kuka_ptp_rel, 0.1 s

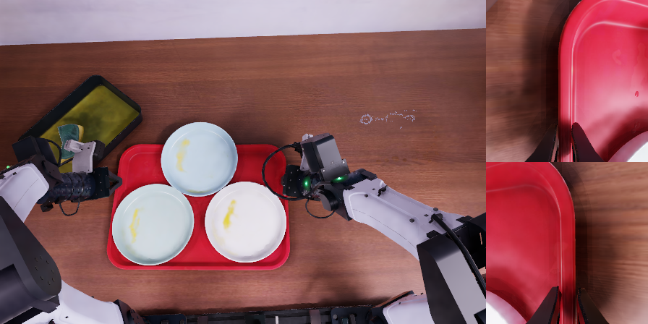R joints 21 94 42 -10 -13 32, 314 -85 27, 34 37 -86, -5 -91 -41, 9. L joints 27 106 58 -36 30 23, 328 321 25, 32 -41 -85, -3 -91 42, 10. Camera 67 27 789, 37 -1 -93, -4 -100 0

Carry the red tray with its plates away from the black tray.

R: PTP_REL {A1 0.08, A2 0.03, A3 0.72, A4 -0.61, A5 0.00, A6 0.07}
R: GRIP(0.0)
L: PTP_REL {A1 -0.08, A2 -0.06, A3 0.30, A4 -0.04, A5 -0.01, A6 -0.09}
L: GRIP(0.0)
